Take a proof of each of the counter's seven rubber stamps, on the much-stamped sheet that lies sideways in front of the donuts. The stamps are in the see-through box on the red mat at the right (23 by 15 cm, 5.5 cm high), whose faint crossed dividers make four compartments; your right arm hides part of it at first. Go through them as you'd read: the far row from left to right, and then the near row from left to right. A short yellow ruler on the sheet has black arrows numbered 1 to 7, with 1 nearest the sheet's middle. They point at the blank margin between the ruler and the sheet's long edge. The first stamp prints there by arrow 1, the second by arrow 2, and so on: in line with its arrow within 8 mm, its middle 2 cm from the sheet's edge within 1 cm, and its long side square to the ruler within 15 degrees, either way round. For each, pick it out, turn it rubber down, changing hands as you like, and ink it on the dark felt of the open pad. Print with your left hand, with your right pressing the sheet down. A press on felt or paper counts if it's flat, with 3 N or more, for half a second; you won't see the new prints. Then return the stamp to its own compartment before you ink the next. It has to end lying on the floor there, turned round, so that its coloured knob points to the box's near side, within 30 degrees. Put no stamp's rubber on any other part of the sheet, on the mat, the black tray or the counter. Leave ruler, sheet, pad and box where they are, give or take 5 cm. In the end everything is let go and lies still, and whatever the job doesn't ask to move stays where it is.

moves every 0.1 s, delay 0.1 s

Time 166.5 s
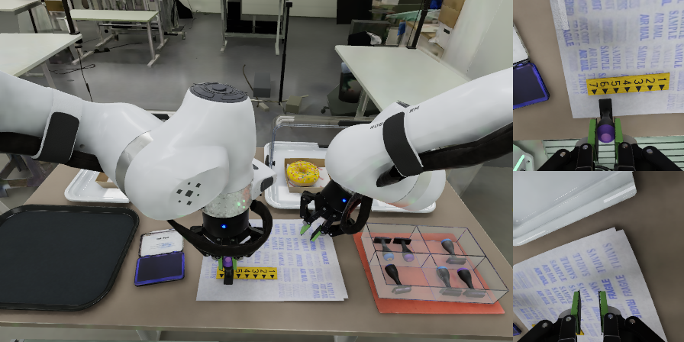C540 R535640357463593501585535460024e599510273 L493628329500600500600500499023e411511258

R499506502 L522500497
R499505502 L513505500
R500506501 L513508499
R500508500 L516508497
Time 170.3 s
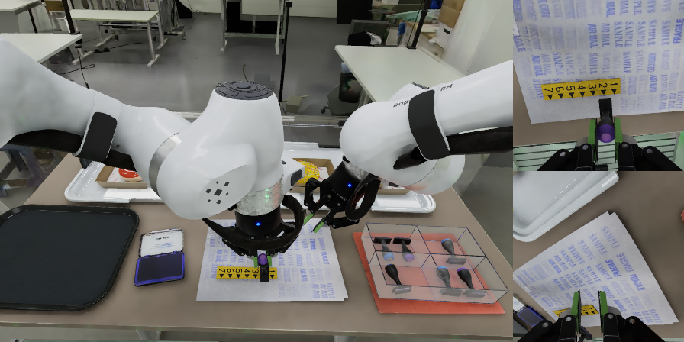C540 R535630357458591498575534444024e605509266 L509626331514599500599486503023e414511266

R501477498489515504500 L514481518500498484490
R501478499489515504500 L514481518500497484490
R500478499489515504500 L514482518501497485490
R500478499489515505500 L514481517501498485490
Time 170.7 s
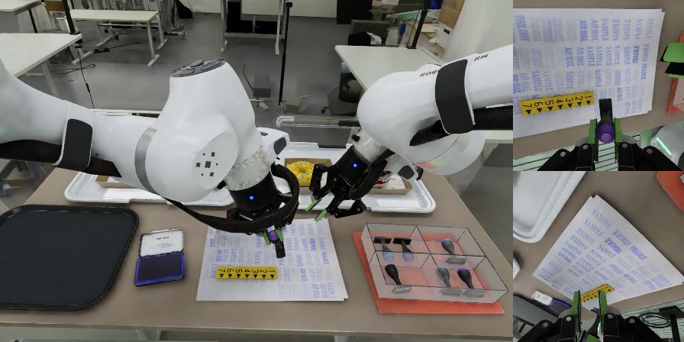C540 R535620356451587494558527423024e608509262 L515618339536593501593464507023e412511265

R501477498489515505500 L514481517500498484490
R501477499489515504500 L514480519500498484490
R500477499489515504500 L515481519501498484490
R500477499489515504500 L516481519501497484490
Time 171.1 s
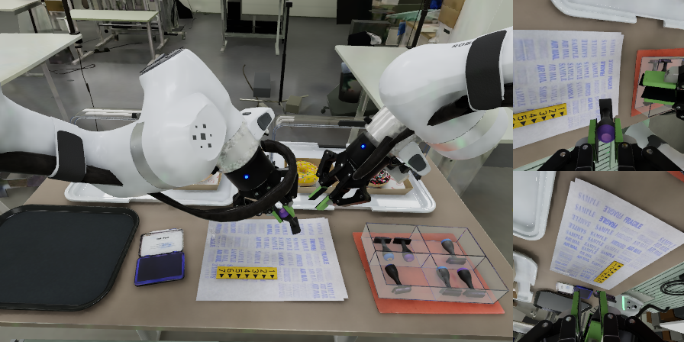C540 R535611356444582493536517408024e611510258 L520610347556583504582444510023e411511266

R501478498489515504500 L515483517500497485490
R501478498489515504500 L513484516500498487490
R501484499492511503500 L508490510500499493490
R500490499495506502500 L504496505501500497490
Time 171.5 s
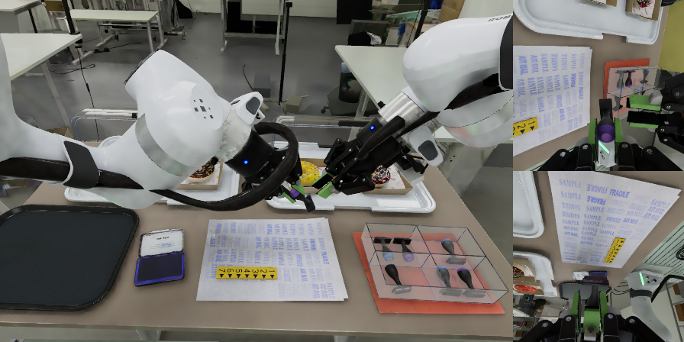C540 R535602355437578494515504401024e613510253 L526603354570571506570429514023e411511269

R500494500496505501500 L502499501500500499490
R500496500498503500500 L502499501
R501498500
hold
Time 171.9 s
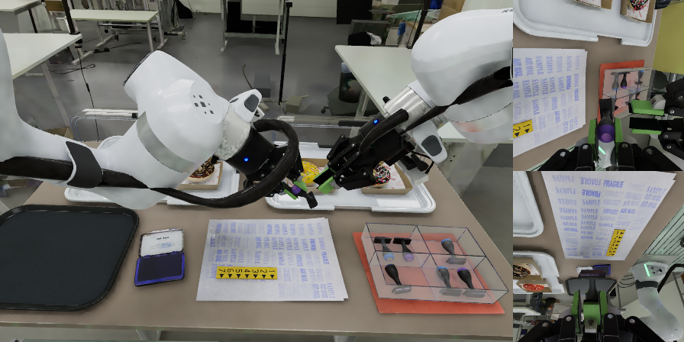C540 R535599355436576495509500400024e614511252 L526602354572569506568428514023e411511270

hold
hold
hold
hold
hold
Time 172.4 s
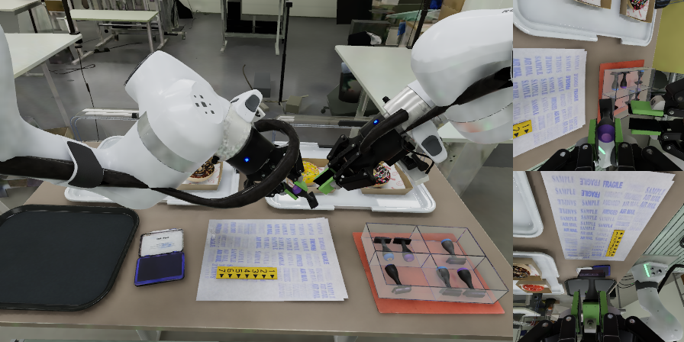C540 R535600355436577495509500400024e613510252 L527602354572569506568428514023e411511270

hold
R496505499500499500500
R491509498
R486515497501498500500
R484517498
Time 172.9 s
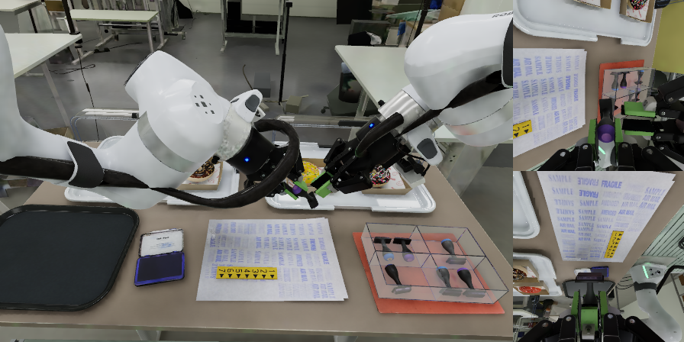C540 R533602354437577493510500401024e613510253 L527602354572569506568428514023e411511270

R489512499
R494507501
R498501501
hold
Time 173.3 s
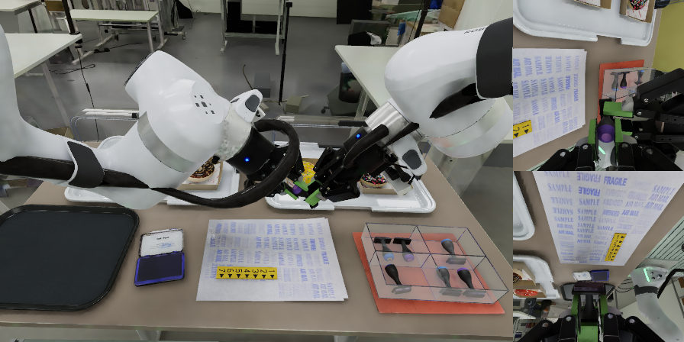C540 R529606354437577493511501401024e611510256 L527602354572569506568428514023e411511270

hold
hold
R499501500501500501476
R499501500500500501476
R500501500500500500480
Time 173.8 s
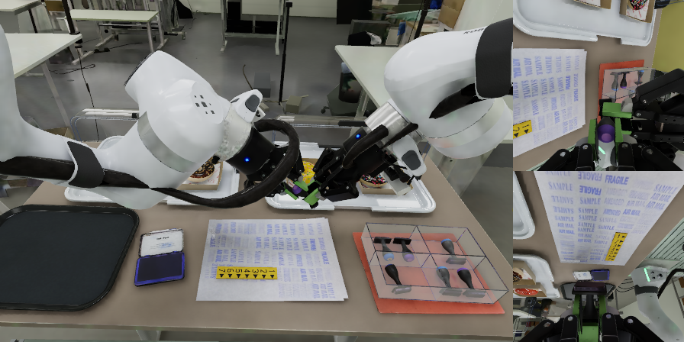C540 R529606354436577494511501401017e611510256 L527602354572569506568428514023e411511270

R500499499500500500486
R500499499500500500486 L500499501501500500515
R500500499500500500486 L500500501500500500515
L497497500500500500515
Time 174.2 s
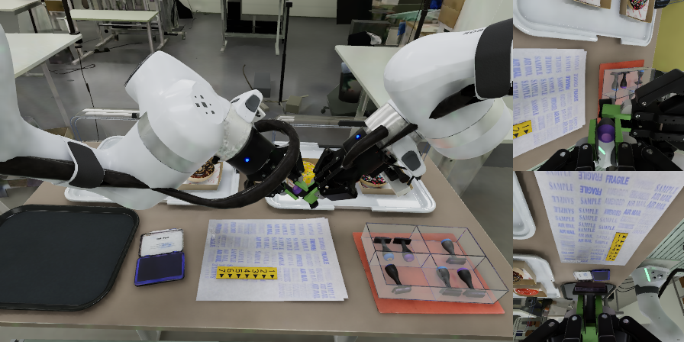C540 R529607354436577494511501401013e611510256 L527602354572569507568428513026e411511270

L494495499500500500508
R501499501 L486487497
R501500500 L479482496
R509502500502496498490 L482485495498505499500
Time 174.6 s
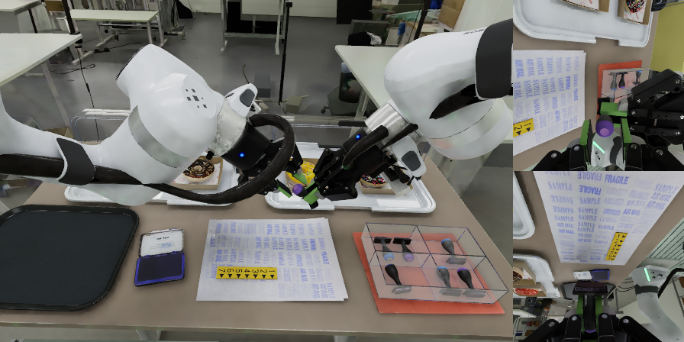C540 R529606354436577494511501401013e611510256 L524598355572569507568427513038e409510268

R516504500503492497490 L490493495497509498500
R527506499505488496490 L498502496496514496500
R533508499506485495490 L502502497496517494500
R522505499504491497490 L502501498497511496500
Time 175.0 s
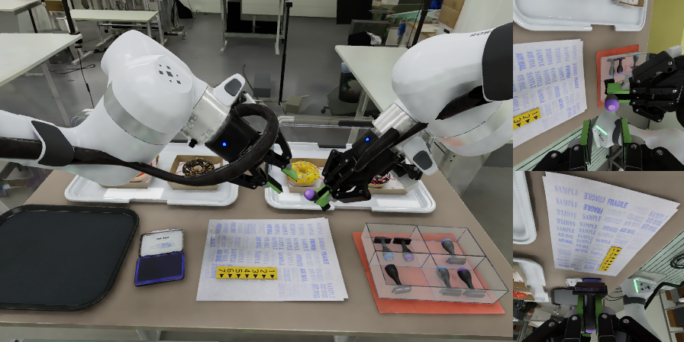C540 R537609354441580490525507403013e612510256 L520596352575566493566425506038e407510266

R521504499504490497490 L502501499498510496500
R527507499507485496490 L503501492498514496500
R523506500504490496490 L501502496497511496500
R523505500504491497490 L500503502497511497500
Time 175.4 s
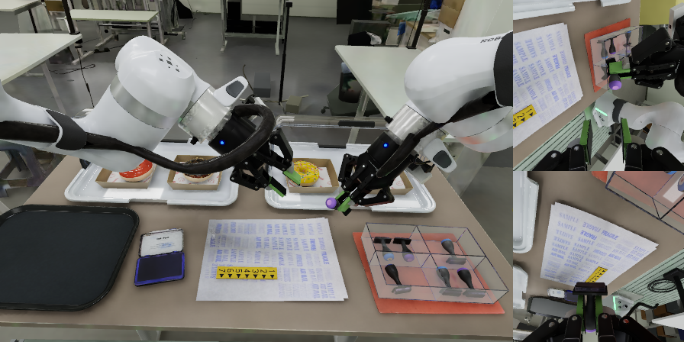C540 R548612353448584487541512410013e612510255 L521596351577560478561421498038e409511274

R526507498506485495490 L502501494497515496500
R523505499504490496490 L501500496496512497500
R523504500504490497490 L499502501497510497500
R527507499506485496490 L501501494498513496500
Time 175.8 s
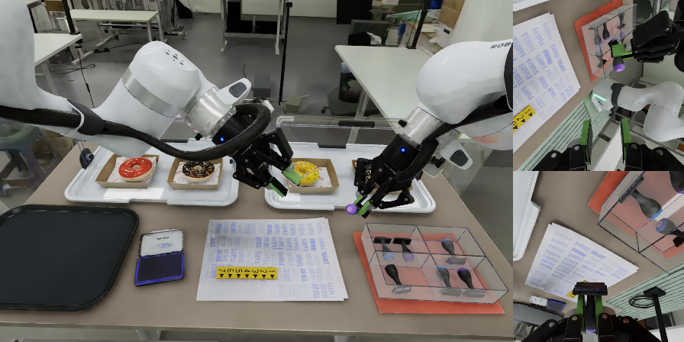C540 R557614353455588486556515418013e613510254 L522597350575554463556417491038e412513284

R523506499504491497490 L502500496497510497500
R523506500504491497490 L499503502498505499500
R527507499507485495490 L498501498499504499500
R523506500504490496490 L500499496500503500500
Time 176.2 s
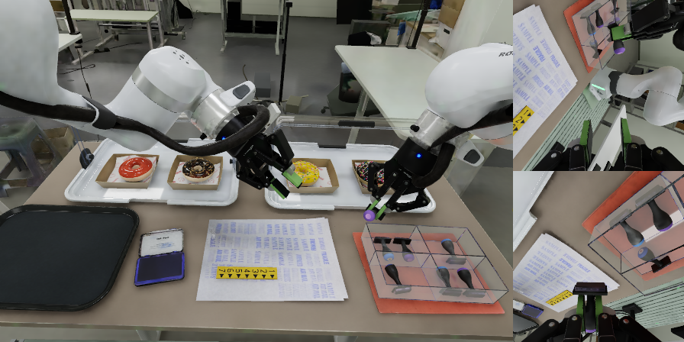C540 R567617352463592485570517431013e614510253 L522597349572550453551415488038e413515290

R523505499504491497490
R527507499506486495490
R523506499505491496490 L499501499
R523506499505490497490 L499501499
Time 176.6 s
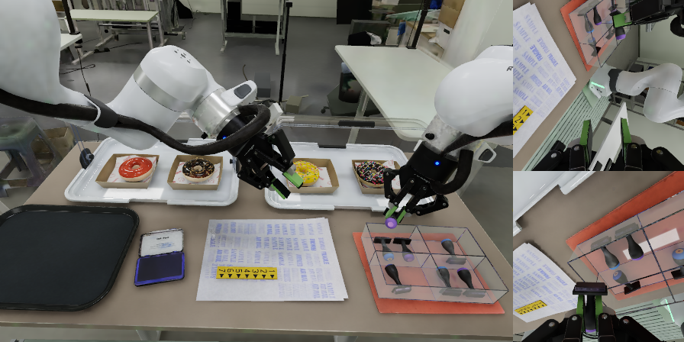C540 R578620352471595486582517445013e614511252 L522597349572550451550415487038e414515290

R528508500506485495490 L499500499
R523507500504491496490
R523506500505491497490
R527506500507485496490
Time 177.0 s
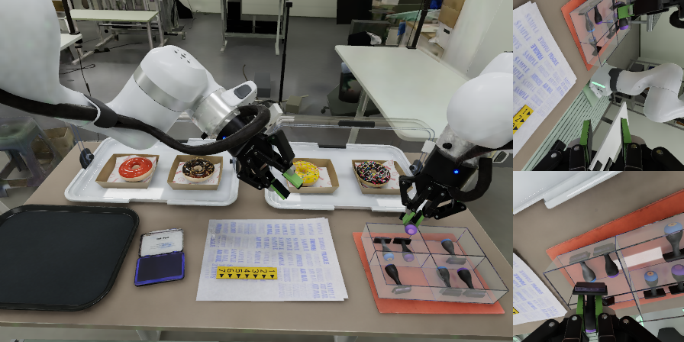C540 R587622352479597489590515460013e615511249 L522597349571550451551415487038e414515290

R523507499505490497490
R521506498504492497490
R520505500505489496490
R524506500505490496490
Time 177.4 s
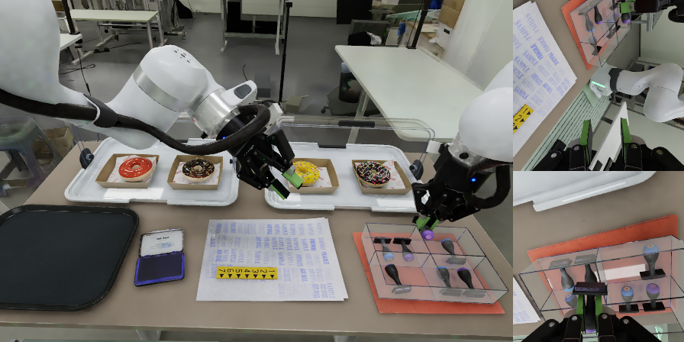C540 R597625351486599493596512476013e616512246 L522597349571550451551415487038e414515290

R513504499502495499490
R509503500502495499490
R510503501502494498490
R513504501503495498490
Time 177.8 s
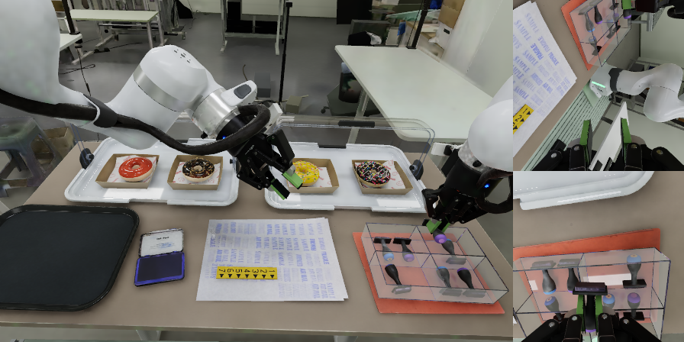C540 R603626351489599496599510487013e617512244 L522597349571550451551415487038e413515290

R511502500502496498490
R508501500502497499490
R508502500501497499490
R506502500501497499490
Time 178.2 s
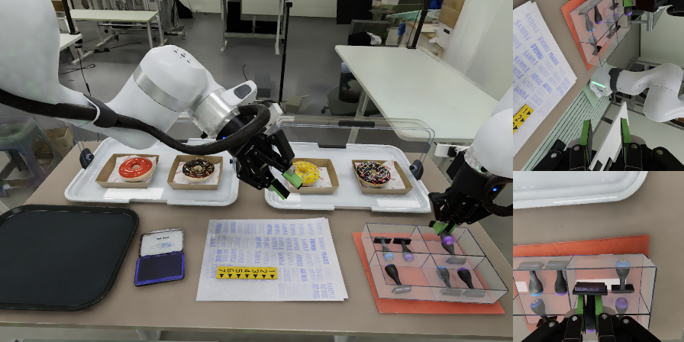C540 R606627351492600498599508492013e617513243 L522597349571550451551415487038e413515290

R506502500501497499490
R506501500502497499490
R505501499
R503500499
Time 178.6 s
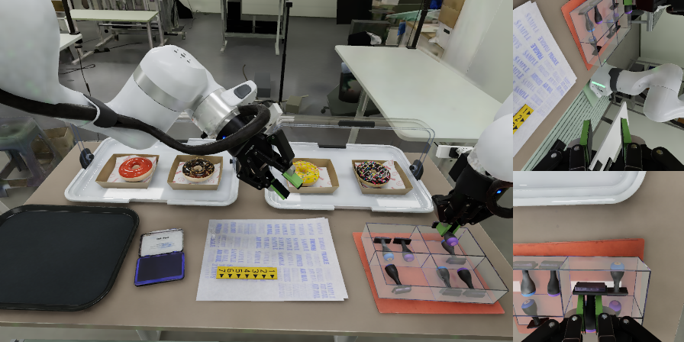C540 R609628351493600500600507496013e617513243 L522597349571550451551415487038e413515290

hold
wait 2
R501505502
R501510503499499500490
R500522503
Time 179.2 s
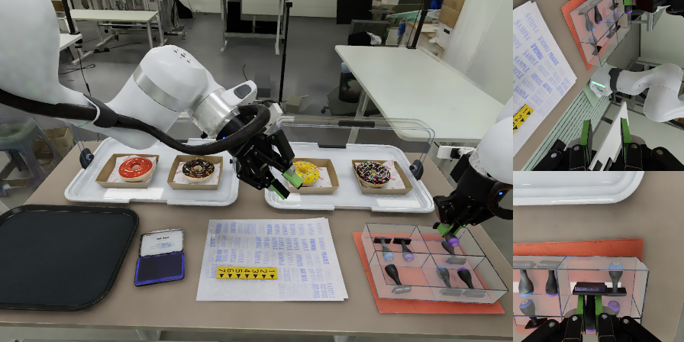C540 R609629351493600500600507497013e617513243 L522597349571550451551415487038e413515290

R499529502
R499529501
R500525501
R499515501
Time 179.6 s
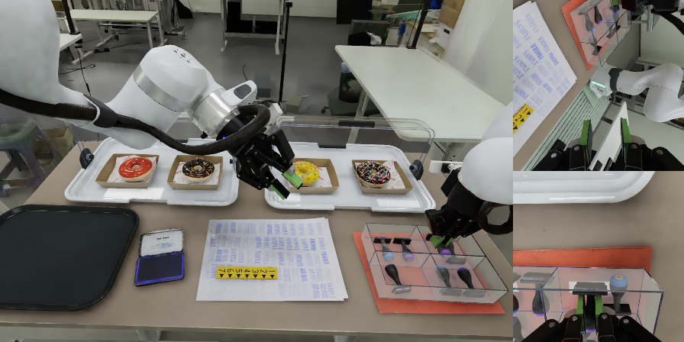C540 R609639352493600499600507498013e615511252 L522597349571550451551415487038e413515290

R499510501
R499504500
R500502500
hold
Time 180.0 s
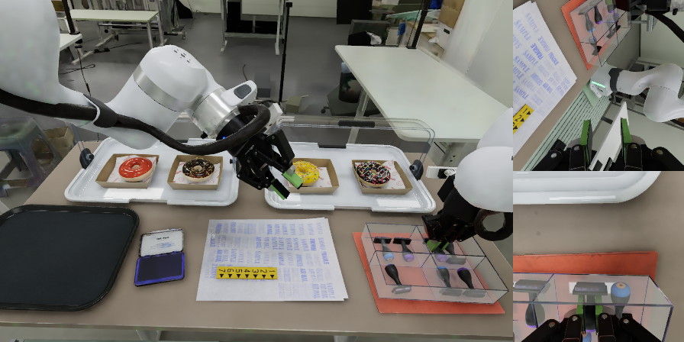C540 R609643352493600499600507498013e615510255 L522597349571550451551415487038e413515290

hold
R499499501500499501514
R500497501500499500511
R501482501500500500511
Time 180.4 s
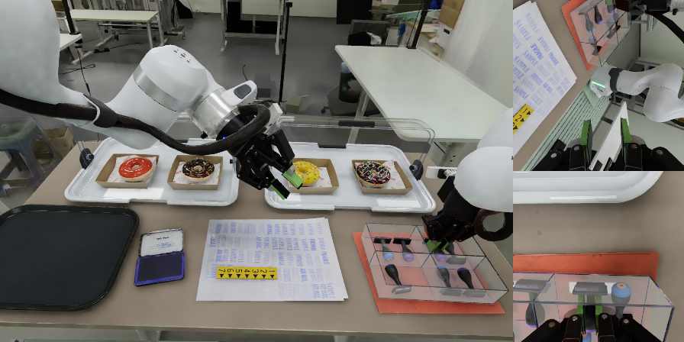C540 R609643352493600499600507498017e615510254 L522597349571550451551415487038e413515290

R502467499
R504461498
R505468497499500498500
R507486496499500492500
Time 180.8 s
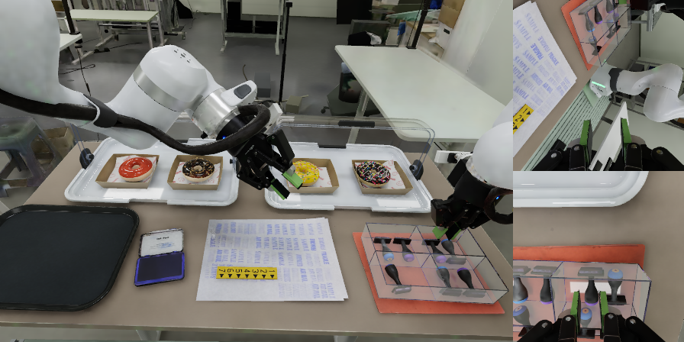C540 R610631352492600500600508498024e616512246 L522597349571550451551415487038e413515290

R509496494500500489500
R508501494501501491500
R507500495501501494500
R507499496500500493500
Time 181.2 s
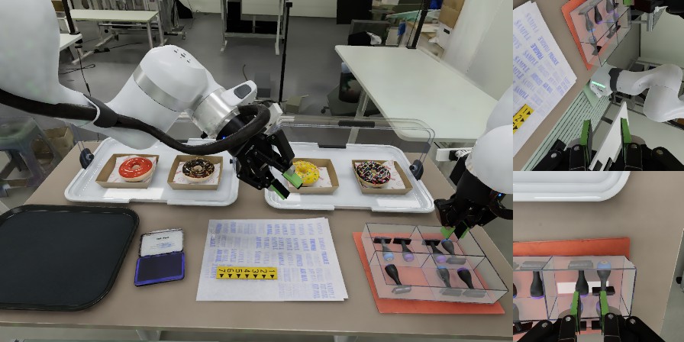C540 R613629350504600500600496498024e614512243 L522597349571550451551415487038e413515290

R507501494500500491500
R507501495500501491500
R506500496500501494500
R504499497500500496500
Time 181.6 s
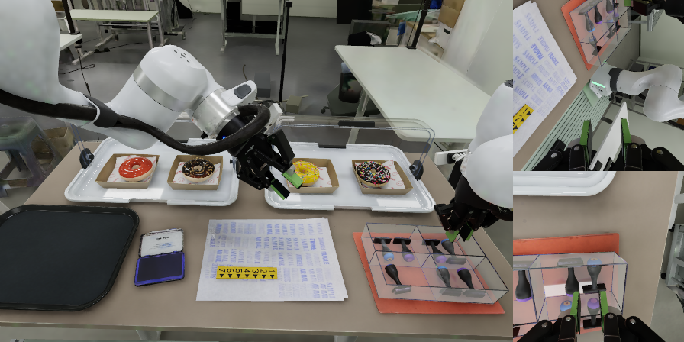C540 R615629349514599499599486498024e612512242 L522597349571550451551415487037e413515290

R503499498
R501499498
R501499499
hold
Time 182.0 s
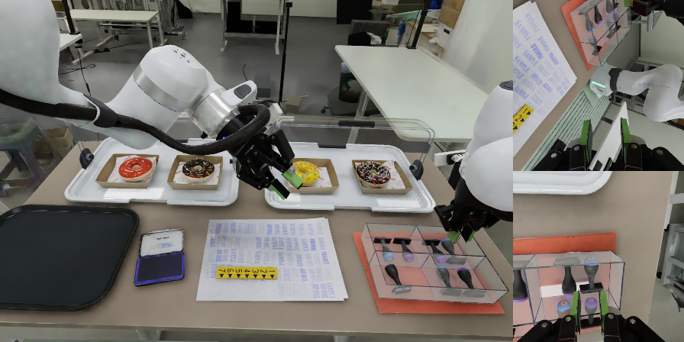C540 R616629348517599499599483498024e612512242 L522597349571550451551415487037e413515290

hold
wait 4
R501505499
R502510499
R504522500
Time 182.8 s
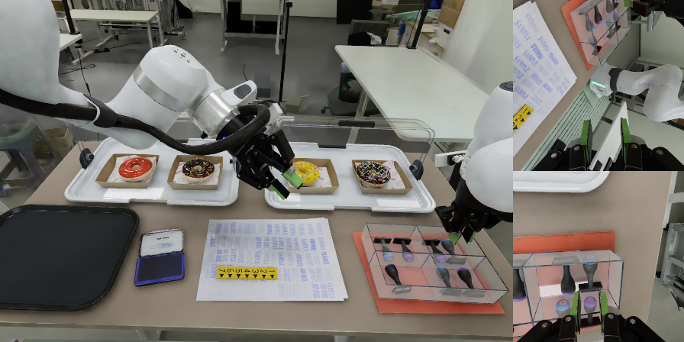C540 R616630348517599499598483498024e611512242 L522597349571550451551415487037e413515290

R506530501
R505530502
R504523502
R502512502
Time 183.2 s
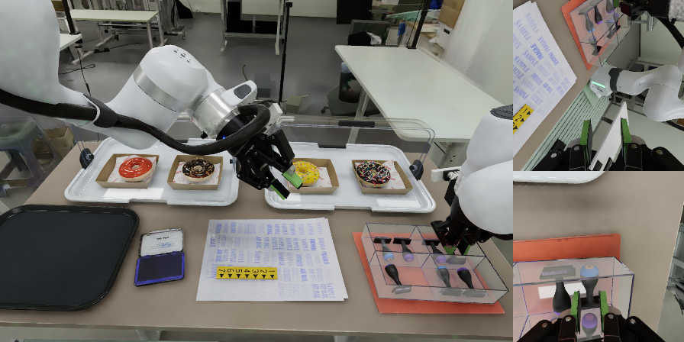C540 R618640347517598499598483498024e610511249 L522597349571550451551415487037e413515290

R502508501
R501504502
R501503502
R501501502
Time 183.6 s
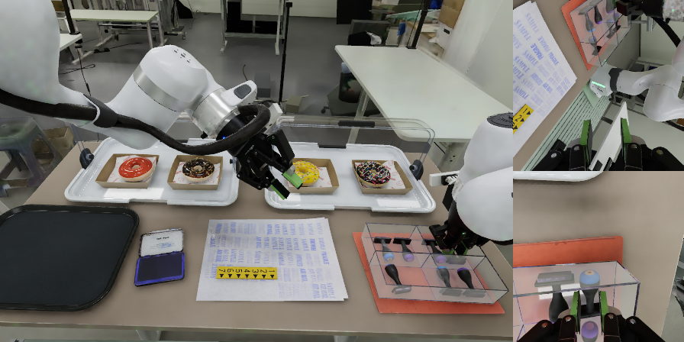C540 R618643347517599499598483498024e610510252 L522597349571550451551415487037e413515290

hold
R501501501500500500476
R500501501500500500476
R500501501500500500479
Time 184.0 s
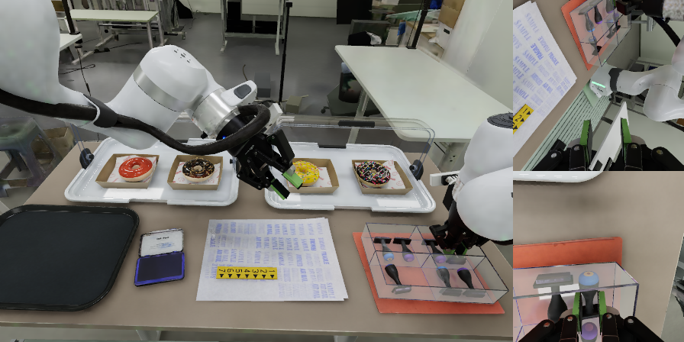C540 R619643348517598499598483498018e610510252 L522597349571550451551415487037e413515290

R500500500500500500486
R499496500500500500486
R498492500500500500486
R496478499
R493467499
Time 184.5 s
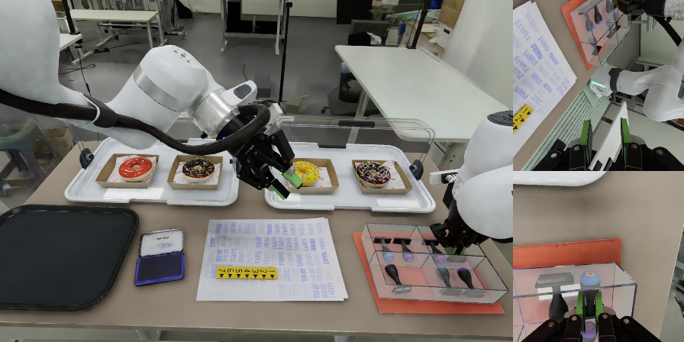C540 R618641348517598500598483498014e610510250 L522597349571550451551415487037e413515290

R494470498
R493472498
R493471498
R493475499
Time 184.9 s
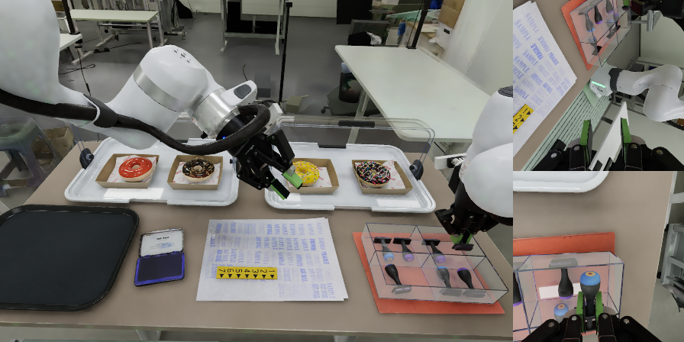C540 R616629348517598500598483498014e611512242 L522597349571550451551415487037e413515290

R486480497501497501490
R477485496502494502490
R468479496503492503490e513509480
R470478493502492503490e514509481
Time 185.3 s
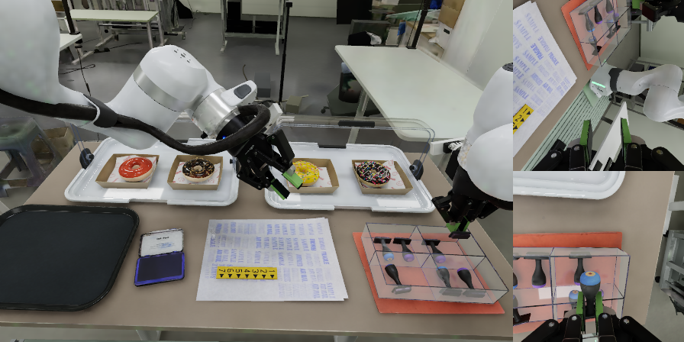C540 R609620348516599503599484504014e613515235 L522597349571550451551415487037e413515290

R470481495502493503490
R481488497501496502490
R481487496501495502490
R476485496502493503490
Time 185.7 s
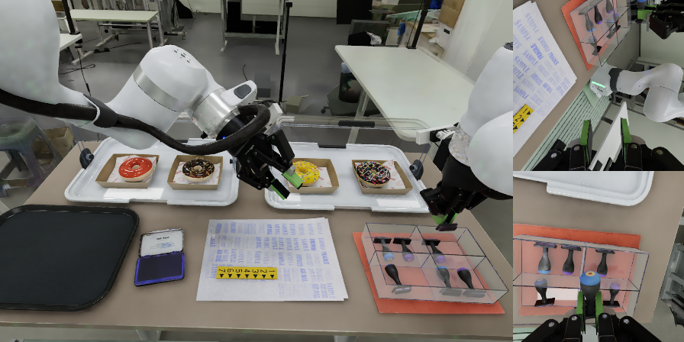C540 R598614347512599507598487512014e618518229 L522597349571550451551415487037e413515290

R466479495503492504490
R481487495501496502490
R481492497501495502490
R473491497503491503490
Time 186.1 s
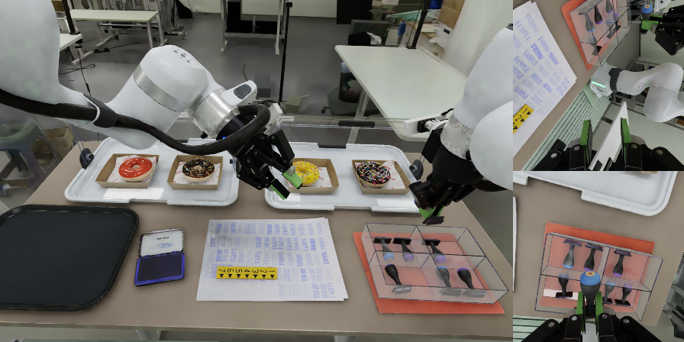C540 R589608346507599511597491521014e621520227 L522597349571550451551415487037e413515290

R474491497503492503490
R479496495502492503490
R478501497503490504490
R468501496504488506490
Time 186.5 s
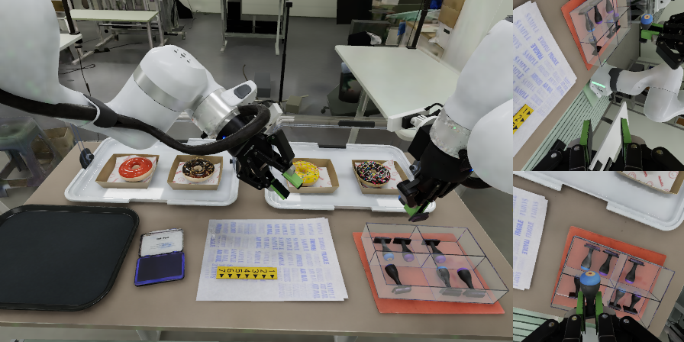C540 R578606346501599516594493533014e624520227 L522597349571550451551415487037e413515290

R469500495504488506490
R471500496504489505490
R470500496504489505490
R469501495504488505490
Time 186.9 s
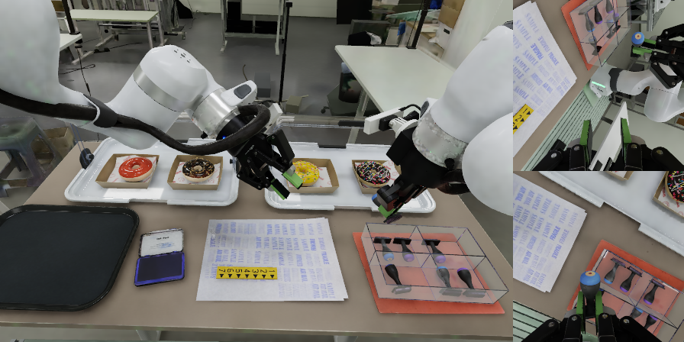C540 R565606345491597521587497549014e629521228 L522597349571550451551415487037e413515290

R470500496504488505490
R471500496504488505490
R470500497504488505490
R469501497504488506490
